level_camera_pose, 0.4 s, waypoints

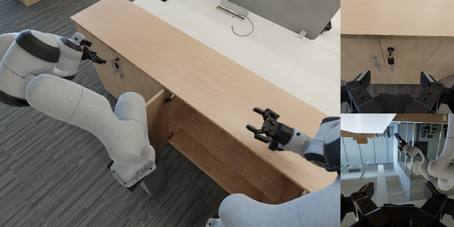R 337 717 391, -86 -12 49, -50 -1 -87, 85. L -411 840 856, 44 76 48, 74 -1 -67, 85. Camera 1278, 0 87 50, 100 0 0
R584679348414488549450499413085 L397710464544576548574499433085

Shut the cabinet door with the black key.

done
